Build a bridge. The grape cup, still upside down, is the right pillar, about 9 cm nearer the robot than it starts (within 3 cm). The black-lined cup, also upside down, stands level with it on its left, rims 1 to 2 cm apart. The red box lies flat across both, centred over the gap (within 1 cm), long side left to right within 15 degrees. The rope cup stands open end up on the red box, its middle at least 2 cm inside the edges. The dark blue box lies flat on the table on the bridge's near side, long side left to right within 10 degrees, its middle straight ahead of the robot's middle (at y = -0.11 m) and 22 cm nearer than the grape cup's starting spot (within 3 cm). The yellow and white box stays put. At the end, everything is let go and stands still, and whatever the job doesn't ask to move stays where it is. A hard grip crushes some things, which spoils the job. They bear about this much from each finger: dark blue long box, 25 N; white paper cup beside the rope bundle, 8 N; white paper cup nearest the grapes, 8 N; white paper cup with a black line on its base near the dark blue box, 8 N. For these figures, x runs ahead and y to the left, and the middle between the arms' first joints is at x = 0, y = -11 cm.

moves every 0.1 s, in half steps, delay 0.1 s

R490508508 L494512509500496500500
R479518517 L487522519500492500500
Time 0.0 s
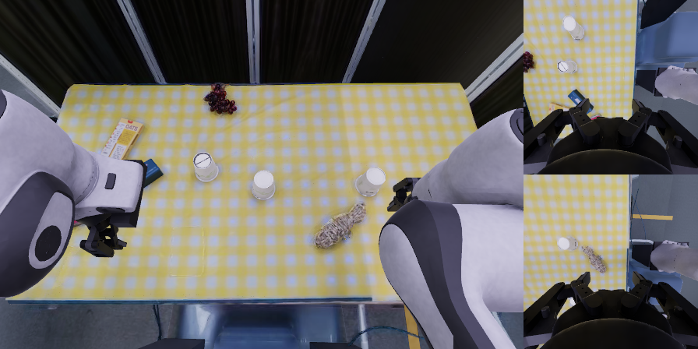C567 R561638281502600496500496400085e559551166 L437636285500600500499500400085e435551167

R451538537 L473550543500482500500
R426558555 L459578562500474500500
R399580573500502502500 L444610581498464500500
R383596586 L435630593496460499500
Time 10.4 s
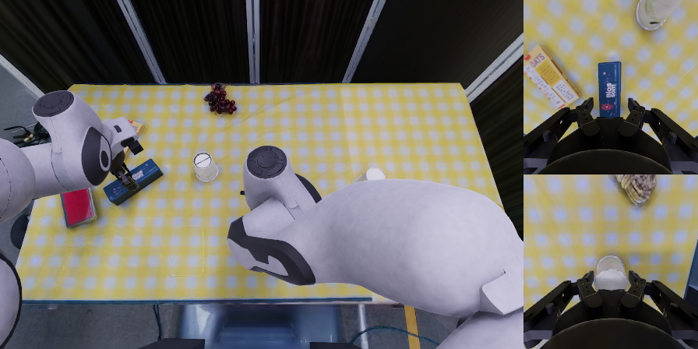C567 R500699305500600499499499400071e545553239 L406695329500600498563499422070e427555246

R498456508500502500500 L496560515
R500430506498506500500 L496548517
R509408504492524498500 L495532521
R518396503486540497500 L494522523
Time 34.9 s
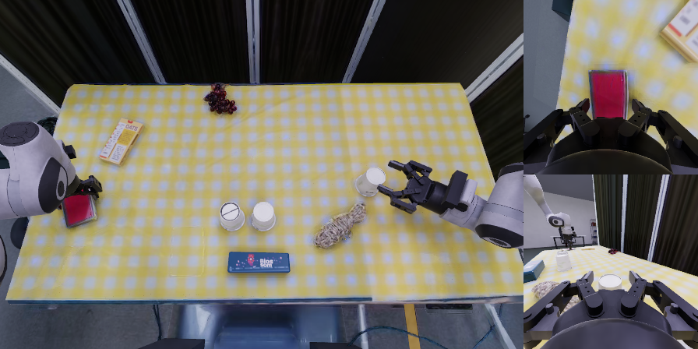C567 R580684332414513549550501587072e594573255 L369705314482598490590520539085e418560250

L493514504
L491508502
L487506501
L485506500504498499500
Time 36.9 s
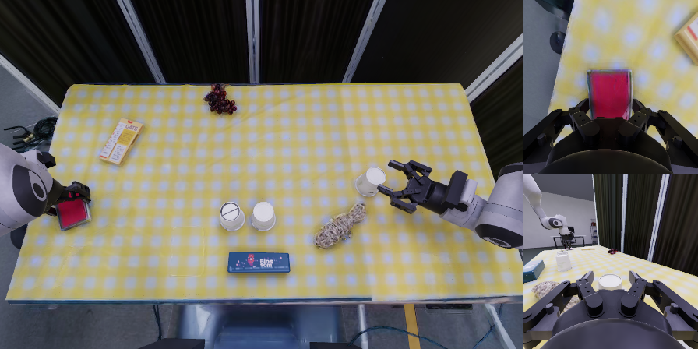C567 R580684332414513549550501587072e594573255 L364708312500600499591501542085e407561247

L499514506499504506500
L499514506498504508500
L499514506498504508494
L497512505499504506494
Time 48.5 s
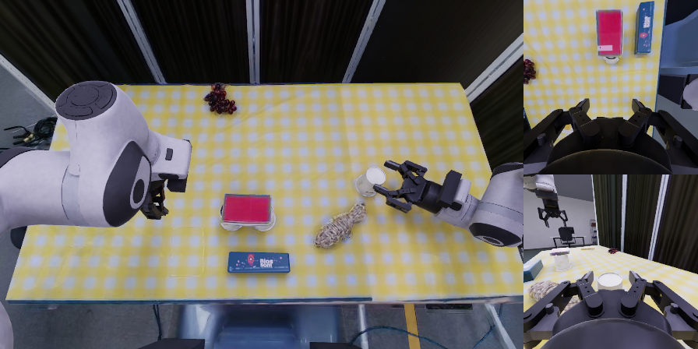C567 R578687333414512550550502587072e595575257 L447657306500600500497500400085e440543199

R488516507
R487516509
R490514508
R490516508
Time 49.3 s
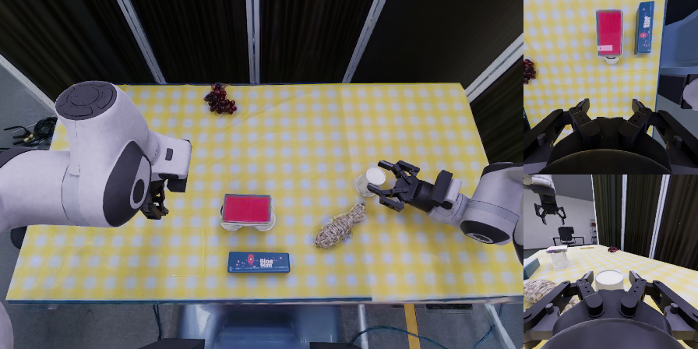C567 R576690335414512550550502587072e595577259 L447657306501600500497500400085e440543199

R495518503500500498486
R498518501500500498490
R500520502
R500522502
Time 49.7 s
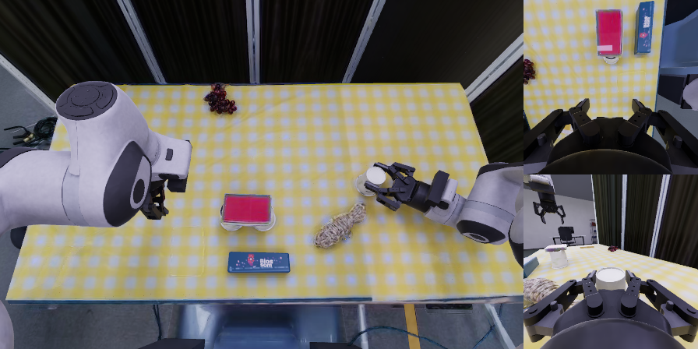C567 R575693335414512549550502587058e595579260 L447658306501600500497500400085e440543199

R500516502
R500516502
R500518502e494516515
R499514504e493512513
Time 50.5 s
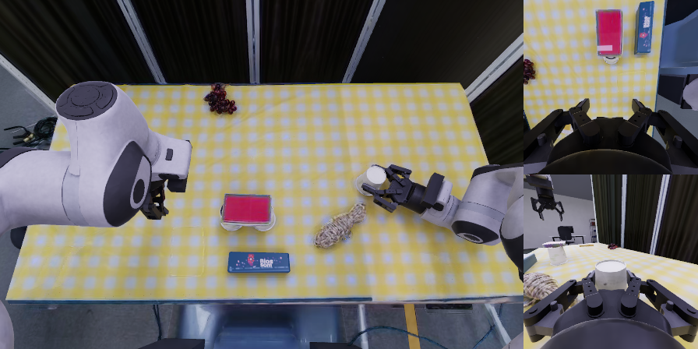C567 R575697336414512550550502586058e595582262 L447658306501600500497500400085e440543199

R502518499
R500500500500500500500
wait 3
R499490498502498499500
R495480497507496498500
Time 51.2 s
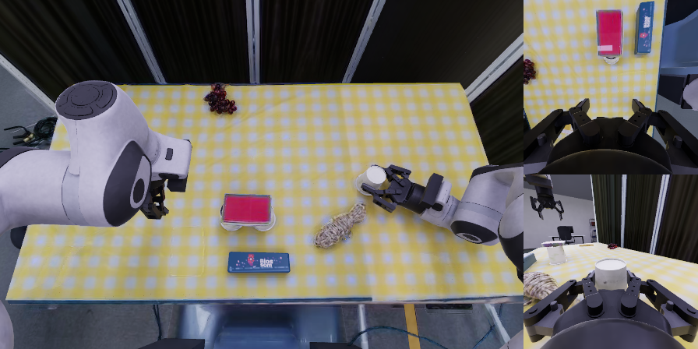C567 R575698336414512550550502586058e595582262 L447657306501600500497500400085e440543199

R484454492523490489500
R470428486542484482500
R454402478563476473500
R441386466579468467500
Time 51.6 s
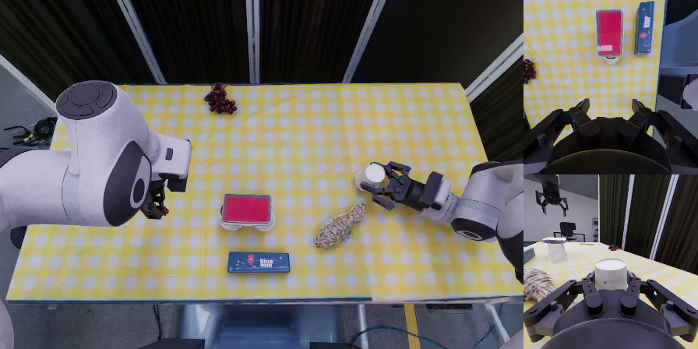C567 R573694337413511548547488587058e594581262 L447657306501600500497500400085e440543199

R431378455588464465500
R426378450594462464500
R421388447597462467500
R415400443599462470500
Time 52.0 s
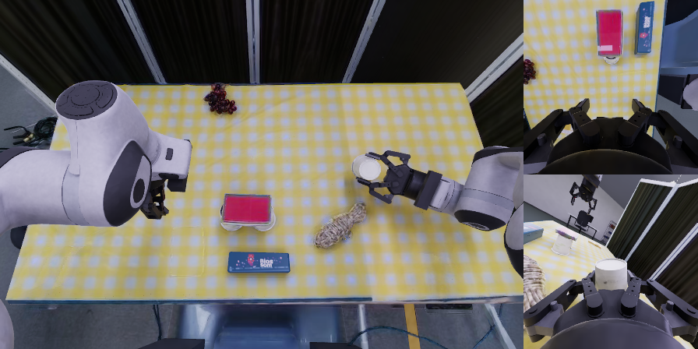C567 R564679336408508539528444578058e589573258 L447657306501600500497500400085e440543199

R405426436600462472500
R395450434600464474500
R388470430601464478500
R384480429601464483500
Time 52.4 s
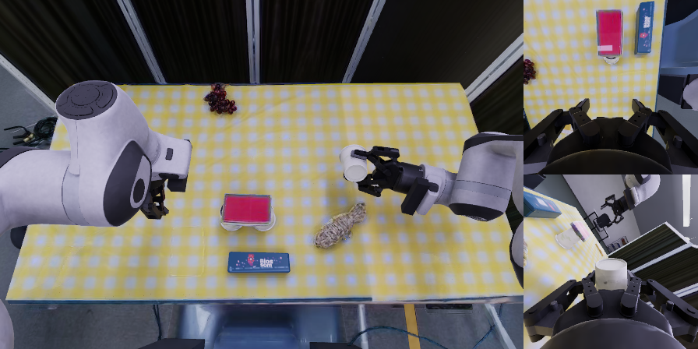C567 R551669331404505526507410543058e584567255 L447657306501600500497500400085e440543199

R384486429603466485500
R385486431604466488500
R387486432605468492500
R389488432605468494500
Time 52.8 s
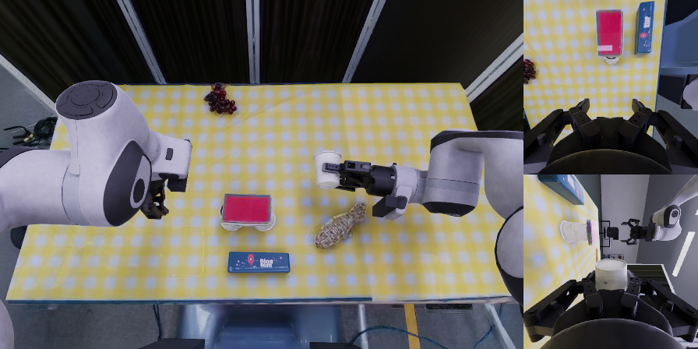C567 R533669325401501513498400492058e580566256 L447657306501600500497500400085e440543199

R391490433606468496500
R393492435606470498500
R395498436605470502500
R394504438604472504500
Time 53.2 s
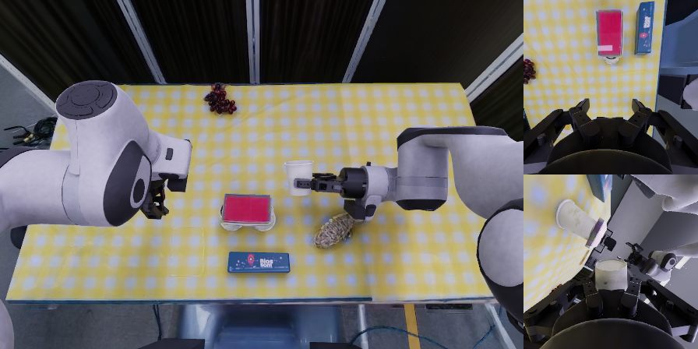C567 R517667319400498501501415447058e576566257 L447657306501600500497500400085e440543199

R396514440605472508500
R396522440604472512500
R405532445597474515500
R411538452593474516500
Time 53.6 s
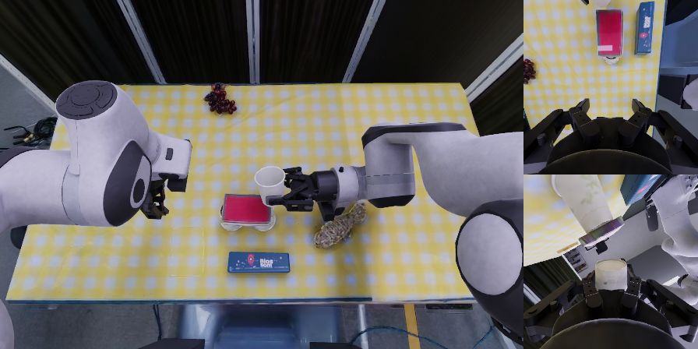C567 R500667312401496488512453412058e571567259 L447657306501600500497500400085e440543199

R437544465571480512500
R458548477553484510500
R483542485532488504500
R498536491518490503500
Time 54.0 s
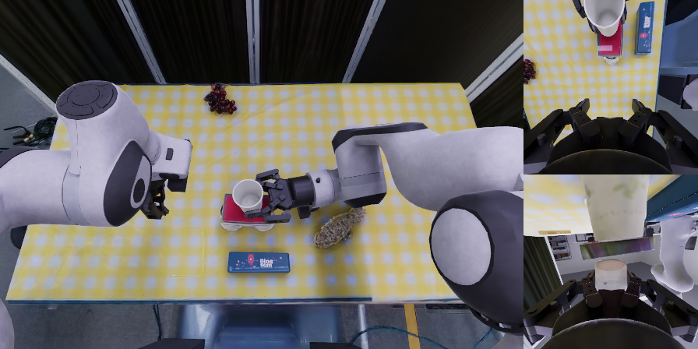C567 R487673306403495478522493403058e567571264 L447657306501600500497500400085e440543199

R506524493510492501500
R506516493509494498500
R506508491507494498500
R507506489505494497500
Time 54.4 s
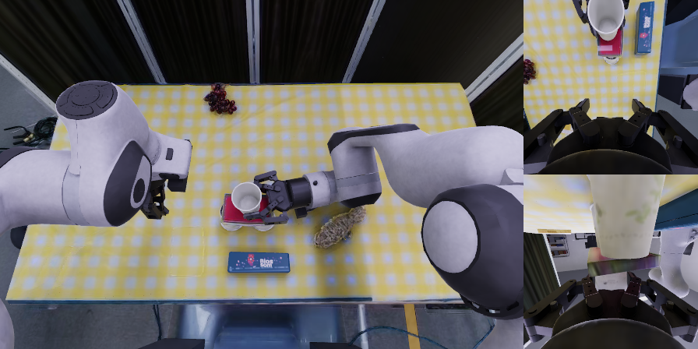C567 R486676306403495477523497403058e568575266 L447657306501600500497500400085e440543199

R507504489505494497500
R507504489505494497500
R506502491505494497500
R505500495
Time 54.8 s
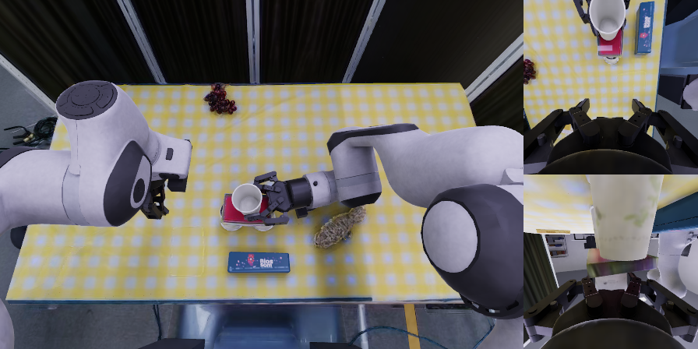C567 R487677305403496475525498403058e568575266 L447657306501600500497500400085e440543199

R503498497
hold
hold
hold
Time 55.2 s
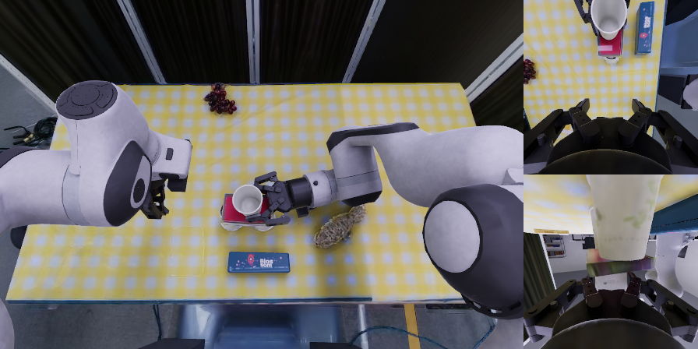C567 R487677305404497474526500403058e568575266 L447657306501600500497500400085e440543199

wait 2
R500502498
R500504498
R500506498
R500508498
R500506498498500501522
R500506498498500501522
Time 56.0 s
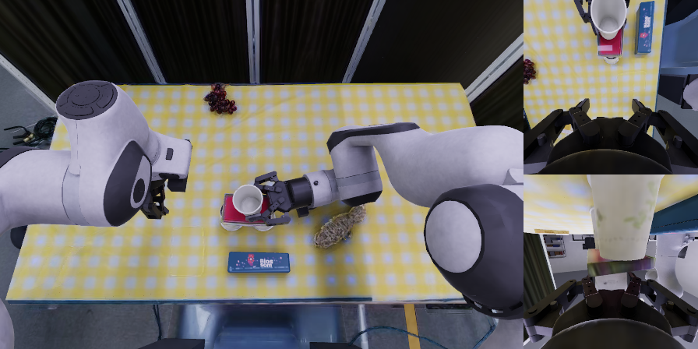C567 R487677305404497474526500403060e568575266 L447657306500600500497500400085e440543199

R510504501498500501518
R520502503498500501509
R545498511
R567492519498500500500
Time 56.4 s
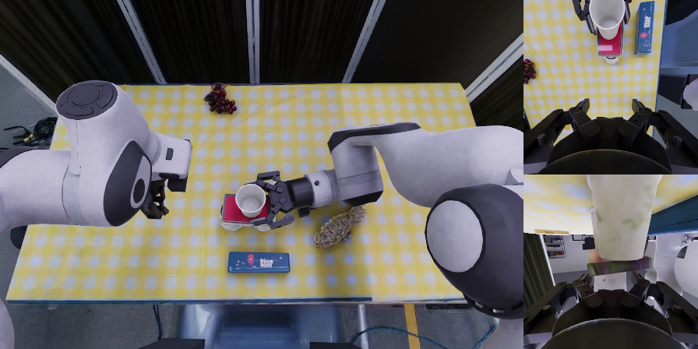C567 R489677305404498474526500404080e569574266 L447657306500600500497500400085e440543199

R587470524500500494500
R598448529501500490500
R598416527501500480500
R594392526503498472500
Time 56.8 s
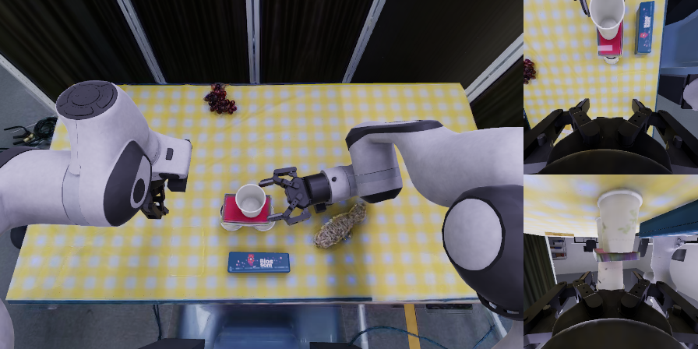C567 R500676309403502475525501403080e573572263 L447657306500600500497500400085e440543199

R574396517503498472500
R552408505502498476500
R527438490497498487500
R511466482493500494500
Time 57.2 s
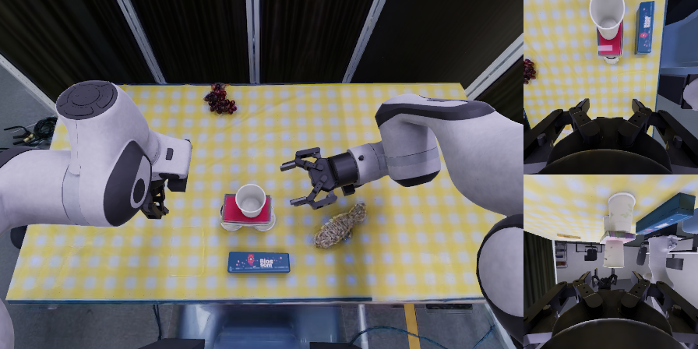C567 R512664314404516475525502403080e572562254 L447657306500600500497500400085e440543199

R503486482492500498500
R500496484492500500500
R501496488494500500500
R502494492494500500500
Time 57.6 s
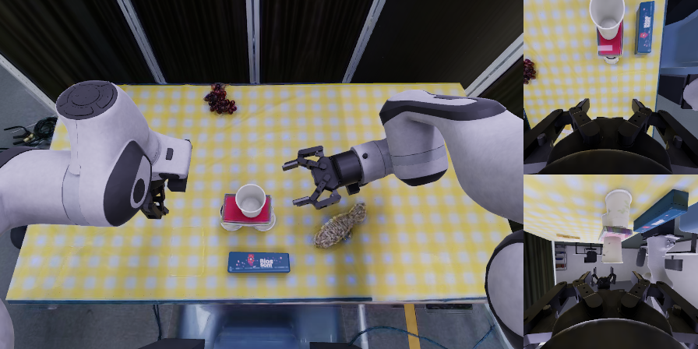C567 R513662313405518475526501403080e571560251 L447657306500600500497500400085e440543199

R501492494
R499490496
R497490497
R495492497
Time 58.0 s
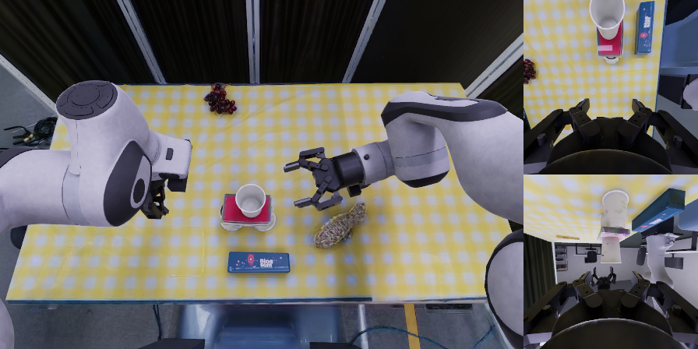C567 R513661312405517475525499403080e571560250 L447657306500600500497500400085e440543199

R496494499
hold
hold
hold
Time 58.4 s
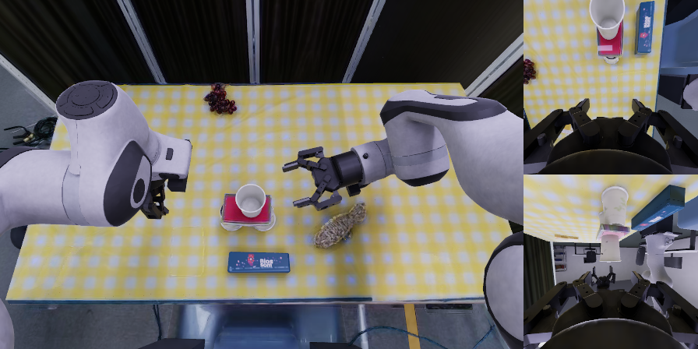C567 R513660312405517474526499403080e571559250 L447657306500600500497500400085e440543199

hold
hold
hold
hold
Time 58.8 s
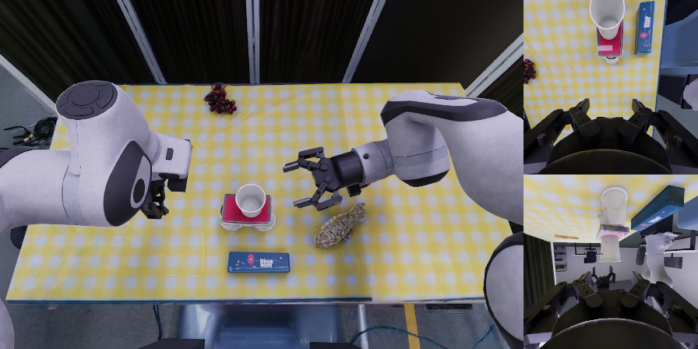C567 R513661312405517474526499403080e571559250 L447657306500600500497500400085e440543199

hold
hold
hold
hold
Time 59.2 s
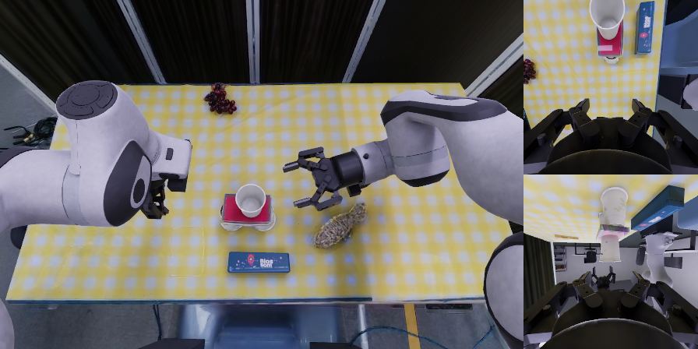C567 R513661312405517474526499403080e571559250 L447657306500600500497500400085e440543199

hold
hold
hold
hold
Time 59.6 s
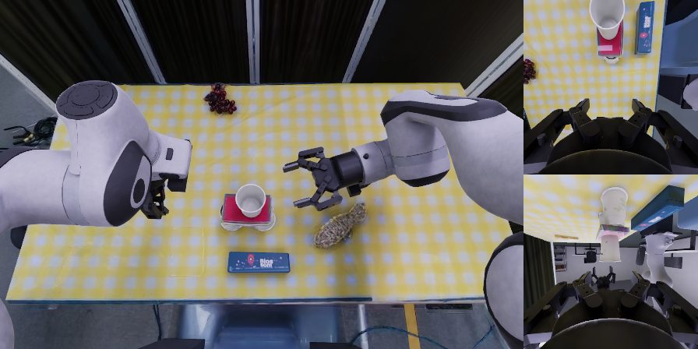C567 R513661312405517474526499403080e571559250 L447657306500600500497500400085e440543199

done
